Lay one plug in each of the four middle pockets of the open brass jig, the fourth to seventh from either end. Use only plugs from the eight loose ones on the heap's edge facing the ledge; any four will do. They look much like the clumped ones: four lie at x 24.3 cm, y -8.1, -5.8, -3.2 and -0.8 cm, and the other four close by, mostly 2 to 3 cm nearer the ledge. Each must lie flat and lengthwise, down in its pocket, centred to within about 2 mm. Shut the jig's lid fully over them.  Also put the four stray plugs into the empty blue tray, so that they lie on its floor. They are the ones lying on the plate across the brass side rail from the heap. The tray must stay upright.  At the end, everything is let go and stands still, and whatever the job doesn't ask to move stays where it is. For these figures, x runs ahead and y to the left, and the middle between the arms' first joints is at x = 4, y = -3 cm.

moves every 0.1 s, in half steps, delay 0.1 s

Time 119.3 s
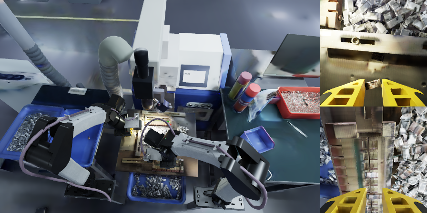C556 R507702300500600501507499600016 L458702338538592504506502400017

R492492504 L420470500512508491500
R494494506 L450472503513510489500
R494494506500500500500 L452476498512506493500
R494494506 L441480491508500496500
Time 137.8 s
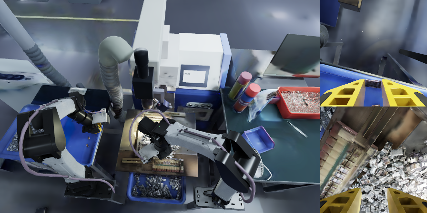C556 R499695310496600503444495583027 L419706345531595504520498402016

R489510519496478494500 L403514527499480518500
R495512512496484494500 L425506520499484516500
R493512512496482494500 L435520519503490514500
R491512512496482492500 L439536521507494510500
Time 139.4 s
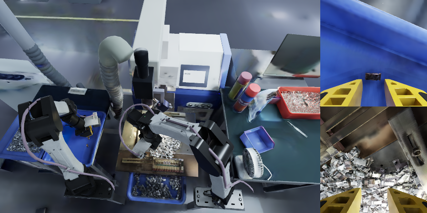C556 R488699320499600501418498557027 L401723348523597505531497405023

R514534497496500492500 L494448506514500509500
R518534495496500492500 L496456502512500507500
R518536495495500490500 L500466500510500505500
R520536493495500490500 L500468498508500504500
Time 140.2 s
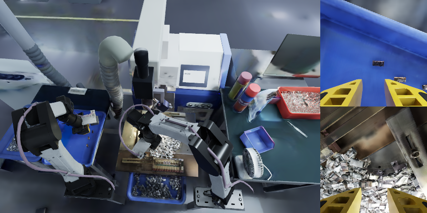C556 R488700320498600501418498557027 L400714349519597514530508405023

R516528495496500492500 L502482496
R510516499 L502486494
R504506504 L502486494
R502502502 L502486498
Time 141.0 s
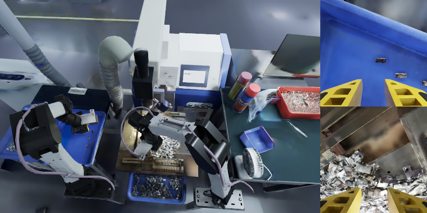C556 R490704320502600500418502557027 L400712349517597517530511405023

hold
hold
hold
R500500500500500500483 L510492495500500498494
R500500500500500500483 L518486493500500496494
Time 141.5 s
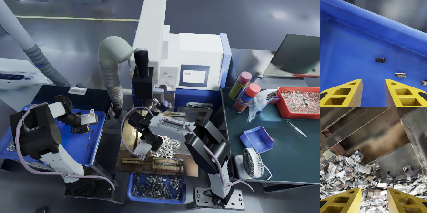C556 R490704320501600500418501557018 L400712349517597516530511405020

R502500500500500500492 L535472486502498494500
R502500500500500498495 L549464483501498490500
R502470498504500506500 L567454483501498488500
R502440500511500513500 L573452486503498484500
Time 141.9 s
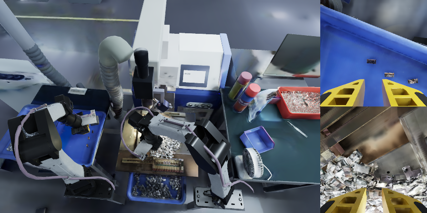C556 R490704320501600500418501557016 L405706345519597516530510405017

R508442496511508513505 L582454490503496482500
R508448494511516511500 L586458496503494480500
R519468487506532508500 L592466503501494478505
R529482478502544504500 L595470509499494478505
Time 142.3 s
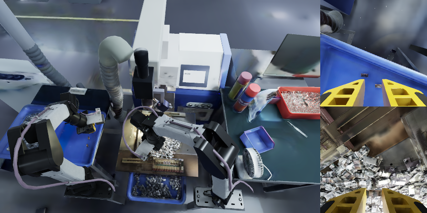C556 R493699318499600502421498561016 L417698344524595519530511405019

R531480476502554504500 L595478519497492476500
R529476478502558506500 L596482529499492476500
R529478478502560506500 L592482539499490478500
R529480476502560506500 L591482551501492478500
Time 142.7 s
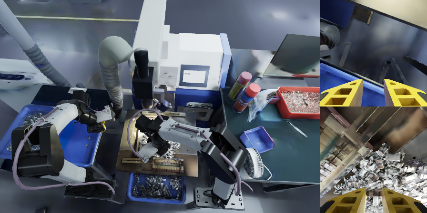C556 R499700313502600501438500578016 L431697345532593516531506405021

R529480476502560506500 L591484559501492478500
R529480478504560506500 L591488561501492478500
R529482478504562506500 L593488557499492478500
R529484478502562506500 L593486557499492478500
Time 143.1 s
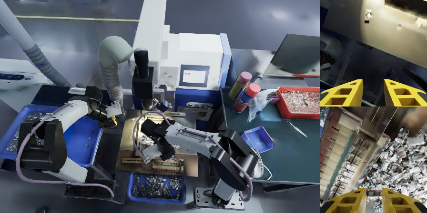C556 R506700307503600500461501592016 L444696352538591518533505406021

R529484478502562504500 L591496555499492478500
R527486481502558504500 L587504552499492478500
R517484485502546506500 L564506537497494482500
R513490485502540506500 L547516526497496486500
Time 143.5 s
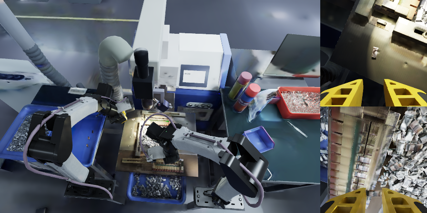C556 R511700304504600499486502599016 L455697357544588520536503407021

R509496486502538506500 L537524524499498490500
R507498486502536506500 L535532516498500492500
R500494492502528506500 L528532507494500494500
R494496492502518508500 L522528501494500494500
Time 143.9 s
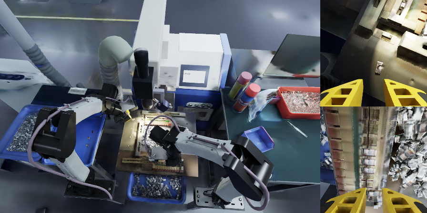C556 R514702301506600498502502600016 L459699361545586522537505407021

R488500493504510508500 L518526499494500496500
R489504491502506508500 L516528495494500496500
R488502493502506506500 L516528493492502496500
R488502491502504506500 L514528493492502496500
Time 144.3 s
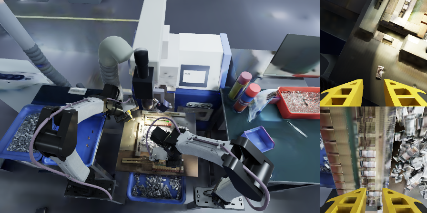C556 R515704301505600498506501600016 L459700361546586523538505407021

R485504489502502506500 L516528495494502496500
R487506487 L516526495494502496500
R489500491 L514524495494502496500
R490496493 L514522495494502496500
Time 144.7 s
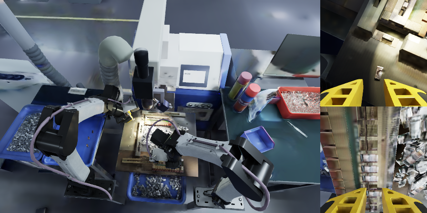C556 R514705300504600499507501600016 L460701361546586522537504407021

R488494495 L514520495494502496500
R488494495 L514520495494502496500
R488494495 L514520495494502496500
R488494495 L512514495494500496500
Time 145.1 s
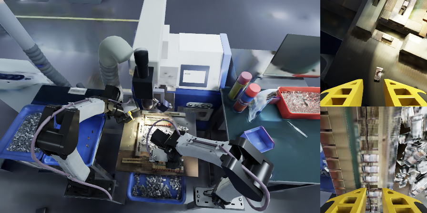C556 R514705300504600499507501600016 L460703361546586521537503407021

R490494495 L508506498
R492494496 L504502500
R494496498
R496496500
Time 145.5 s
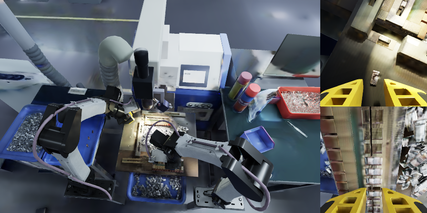C556 R513706299503600499507501600016 L461704360547586520537501407021

R496494500
R498496500
hold
hold
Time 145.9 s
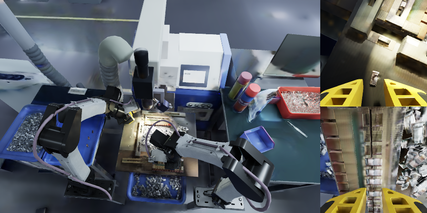C556 R513705299502600499507501600016 L461704360547586520537501407021

hold
hold
R500500500500500500514 L500502500
R500500500500500500511 L502506502
R500500500500500500506 L502512500498500502500
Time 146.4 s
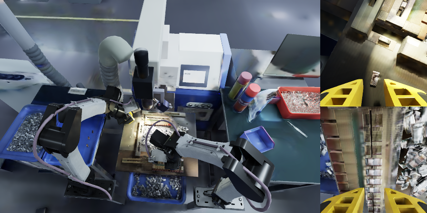C556 R513705299502600499507500600027 L461704361548586520537501407021

L502516498
R500484500502500504500 L502514498
R500472500504500506500 L500510500498500502500
R500466500506500508500 L500508500
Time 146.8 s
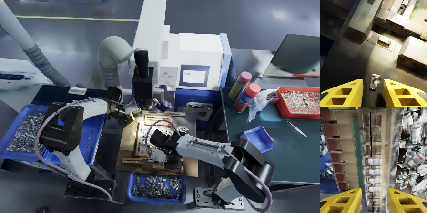C556 R512703300499600501507499600027 L462706360547586519537500407021

R502472500504500506500 L500506500
R504478498502500504500
R504482498502500502500 L500500502
R504484498 L498502502
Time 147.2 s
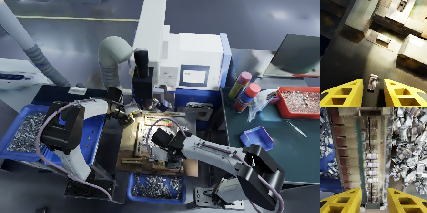C556 R512699300495600504507496600027 L462707360547586518537499407021

R504492498498500496500 L500506504498500502500
R506496500494500492500 L500510504
R504498502493500490500 L500510504
R498498506491498488500 L500504508
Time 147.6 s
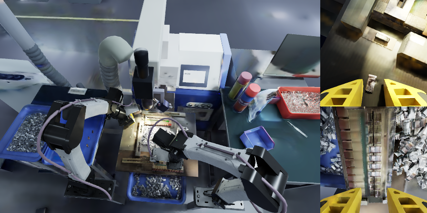C556 R514698299498600502507498600027 L462709360547587517537498407021

R496498508496498492500 L500504506
R494498508 L500504506
R494496508 L500504504
R494496508 L500504504
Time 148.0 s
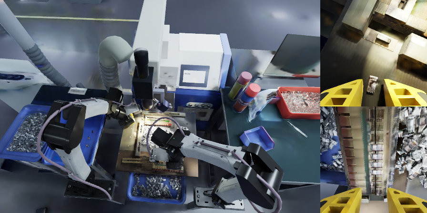C556 R514698299501600500507500600027 L462709360547586517537499407021

R494496508 L500504504
R498498506 L498504504
L500504504
L500504504
